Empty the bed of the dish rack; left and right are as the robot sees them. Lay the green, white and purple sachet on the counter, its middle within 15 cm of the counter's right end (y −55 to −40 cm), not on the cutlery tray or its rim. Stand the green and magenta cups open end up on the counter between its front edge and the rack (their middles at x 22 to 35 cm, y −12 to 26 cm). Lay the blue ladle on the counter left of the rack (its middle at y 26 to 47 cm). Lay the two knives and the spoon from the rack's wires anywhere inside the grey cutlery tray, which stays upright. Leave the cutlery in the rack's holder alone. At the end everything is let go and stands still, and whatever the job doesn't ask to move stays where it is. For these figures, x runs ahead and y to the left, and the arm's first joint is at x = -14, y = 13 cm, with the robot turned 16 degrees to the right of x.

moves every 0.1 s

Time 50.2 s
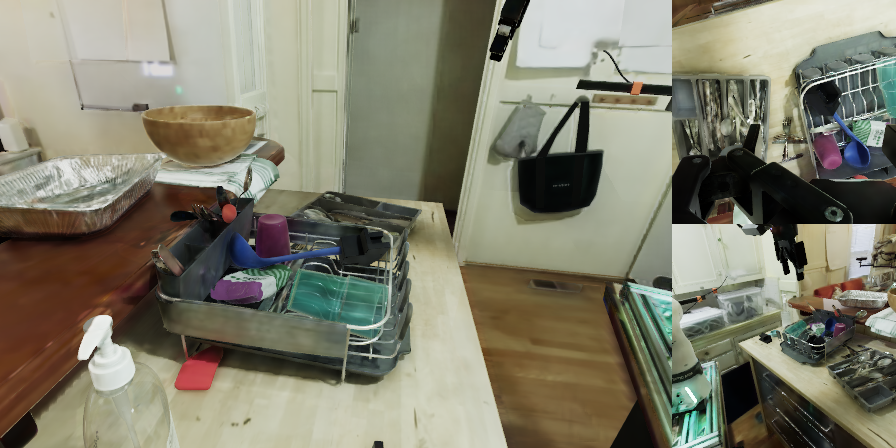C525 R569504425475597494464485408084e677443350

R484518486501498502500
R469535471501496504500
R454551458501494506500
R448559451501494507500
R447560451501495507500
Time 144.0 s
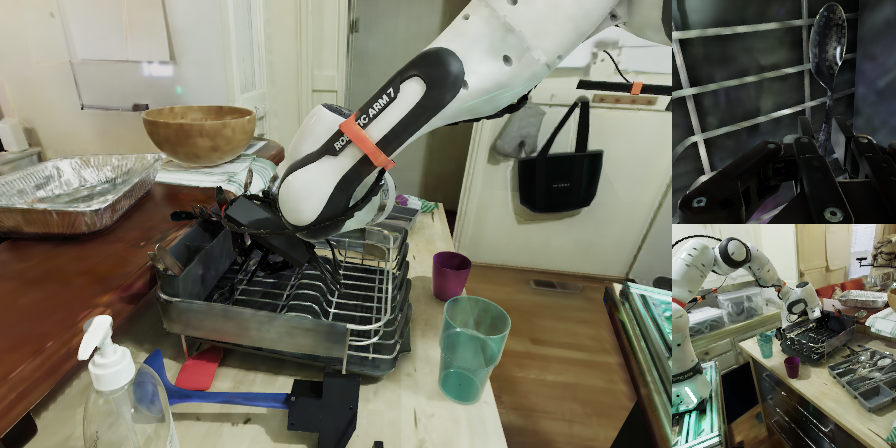C525 R461596393451586512416449520017e583482351

R487509505
R488507505
R489506504
R490506504
R490506504
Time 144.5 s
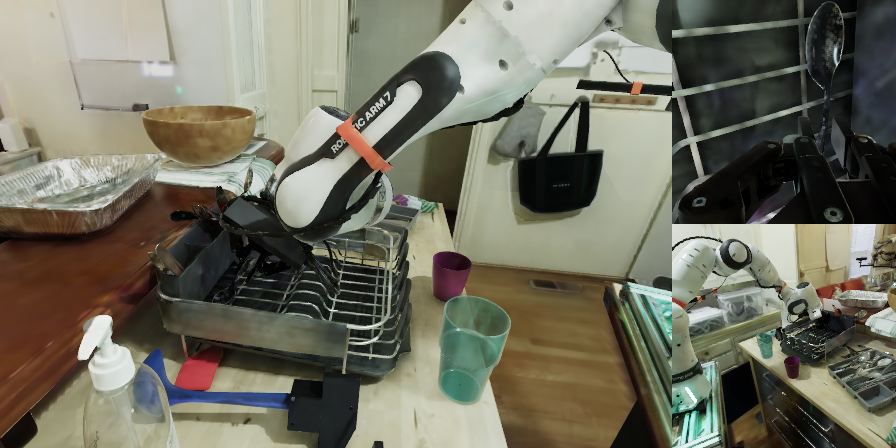C525 R460596393450586512416449519017e582484351

R491506504
R493505503
R496503501500500500483
R498501499500500500483
R500499498500500500485
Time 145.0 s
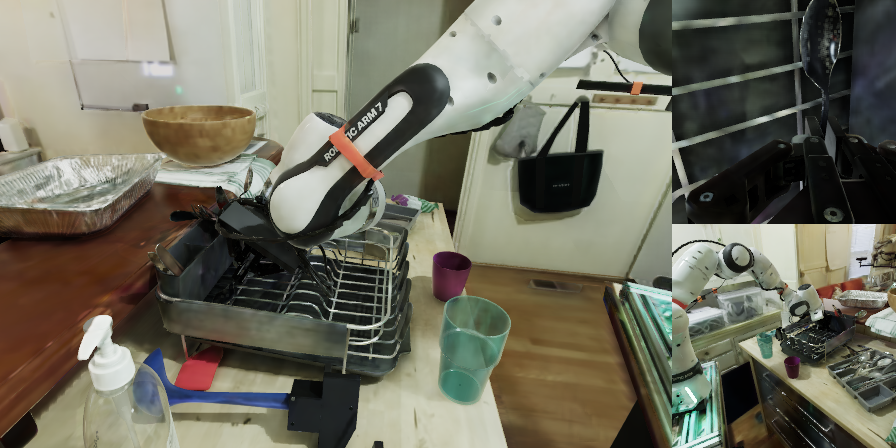C525 R458598394450586512417448519007e581487352

R501498498499500499493
R502499498500500499494
R503499499500500499494
R503499500
R503499500
R503499500
R503499500
R503499500
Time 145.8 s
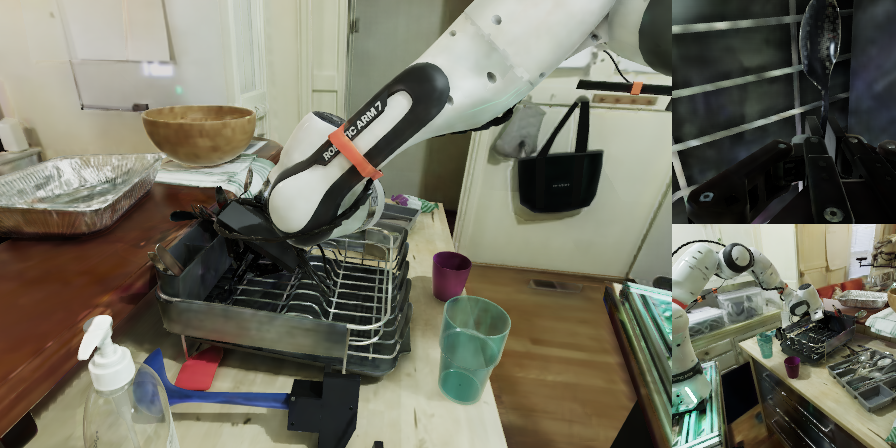C525 R458598394450586512416449519007e581487352

R503499500
R502499499
R502499499
R502499500
R502499500
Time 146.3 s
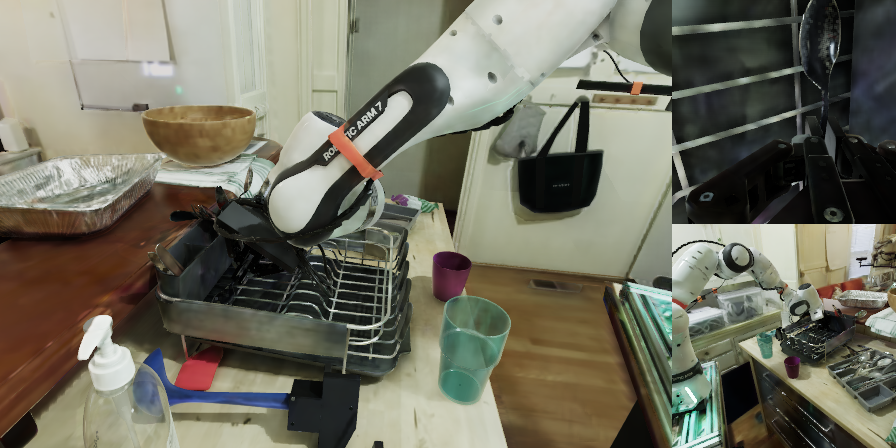C525 R458598394450586512416449519007e581487352

R502499501
R502499500
R501499500
hold
hold
hold
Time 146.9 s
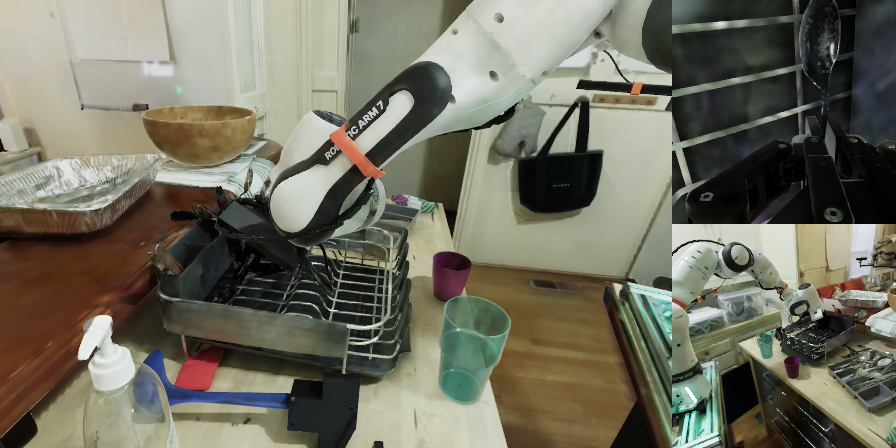C525 R458598394451586512416449519006e581485352

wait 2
R508486498
R516473496
R529456494500498500494
R540444492501495499494
R551438495502491497494
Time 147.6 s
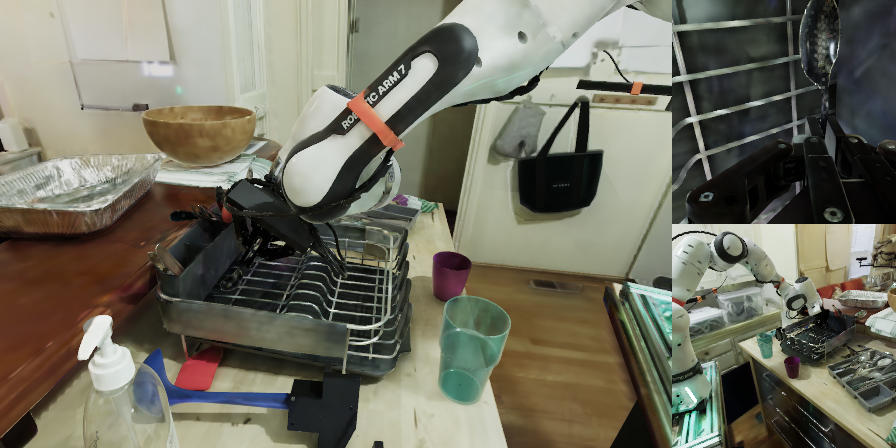C525 R464587393450586512416449518006e587476351

R560436498502487495494
R564448519503480491494
R565459540504474489494
R562472563505468487494
R557480579505465487494
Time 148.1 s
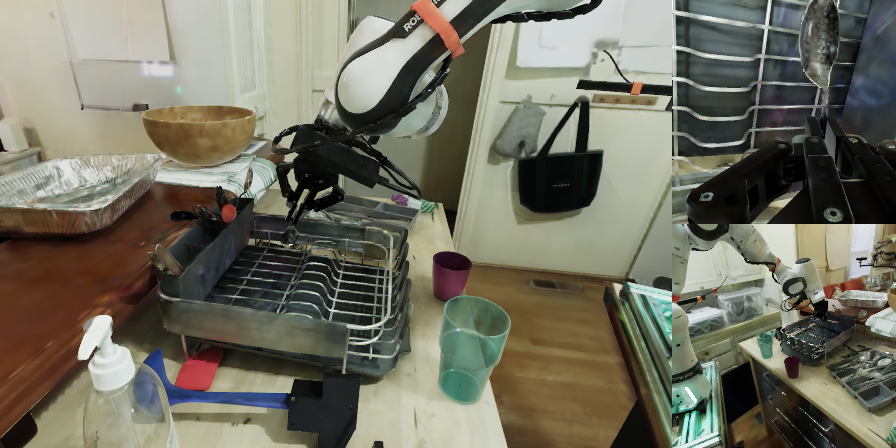C525 R483571402457590506410457497006e602459356

R550485585505463487494
R543488585506462488494
R533494585506462489494
R527500585506462489494
R520511588506462489494
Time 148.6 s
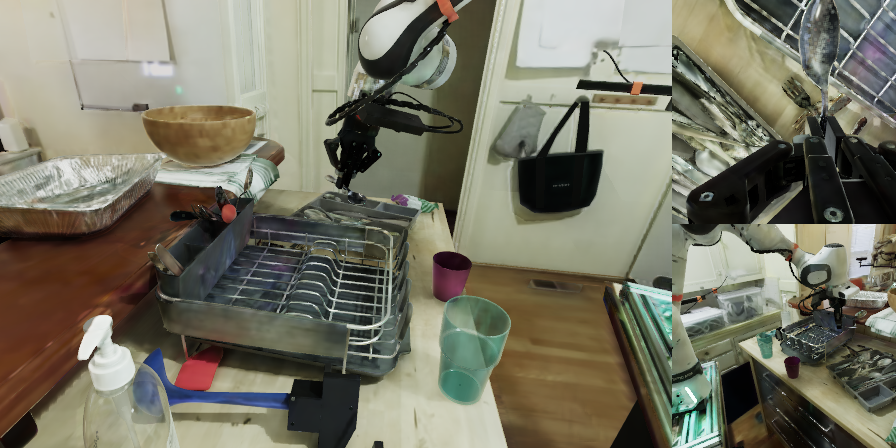C525 R507566438476597497415477452006e608458372

R516522592506462488494
R511532595506462488494
R509538598506462488494
R506543594506464489494
R504546590505466490494
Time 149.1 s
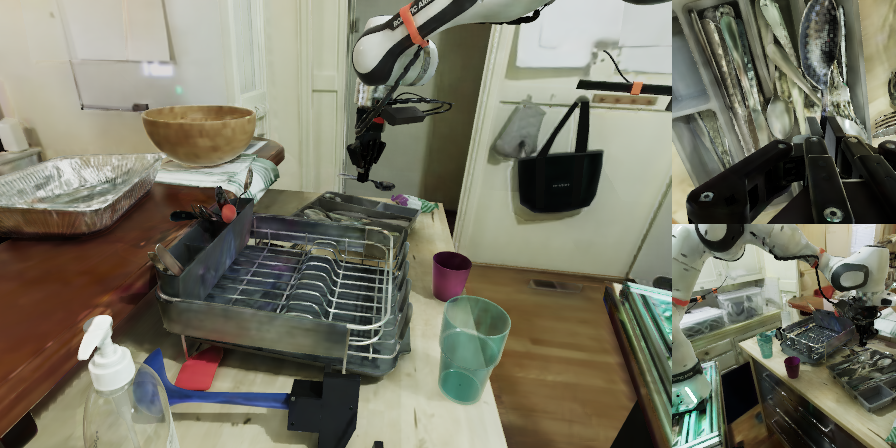C525 R520575471494600498440495420006e601472388

R497554571504473493494
R492561555503479495494
R487569536501486498494
R484572523501490500494
R483560515500493501494
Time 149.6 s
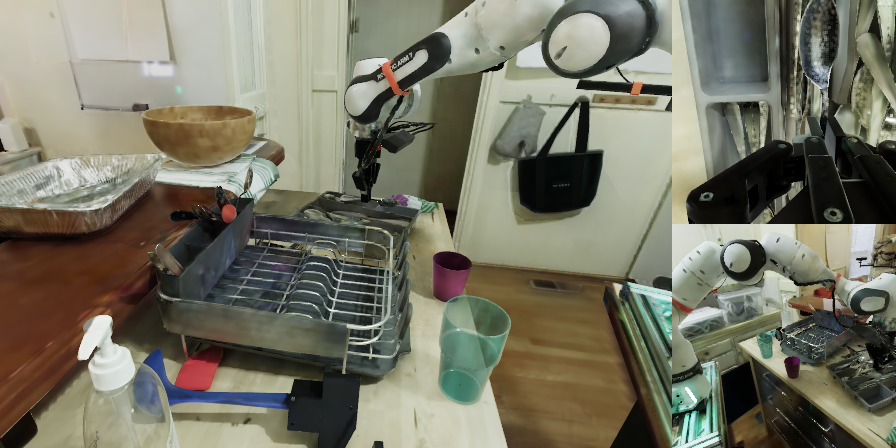C525 R523596485503600499454501411006e595491399

R483546513501494503494
R483527512501495504494
R484514512501495505494
R485506511501496505494
R485505510501496505494
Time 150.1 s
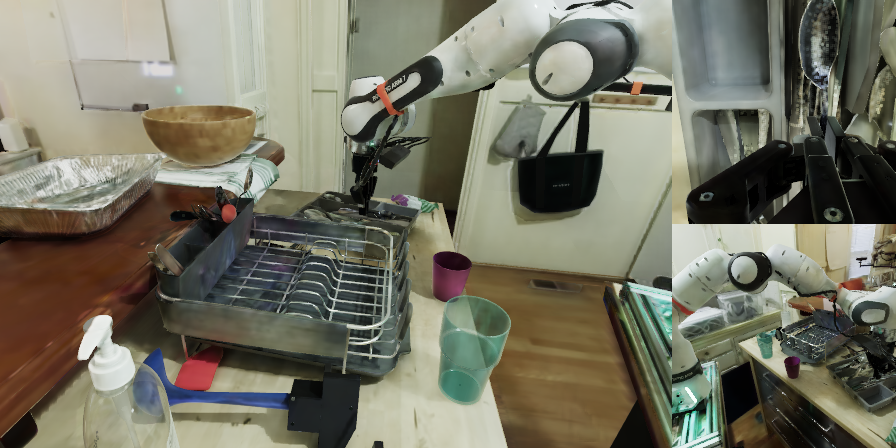C525 R522604486504600500456501410006e594498401

R486506508501496504516
R487507507500496504516
R489507506500497504515
R491505506500498503506
R494503504
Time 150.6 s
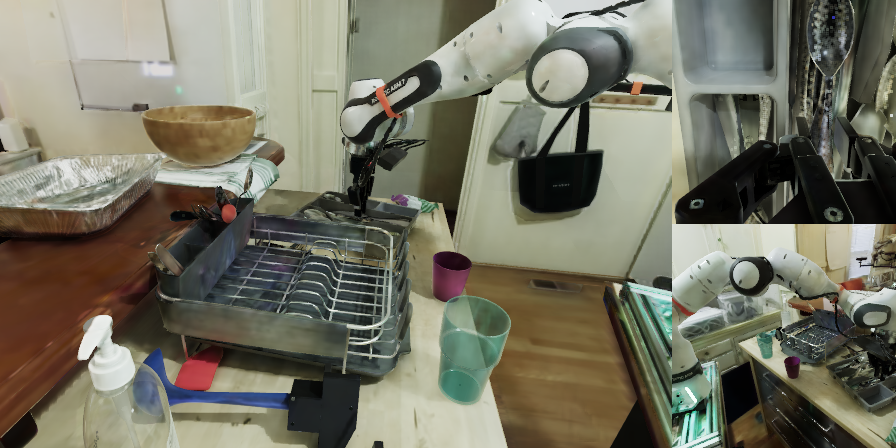C525 R519606488501600500458501409022e594500403

R495500501
R497499499
R499498499
R501498498
R502499498
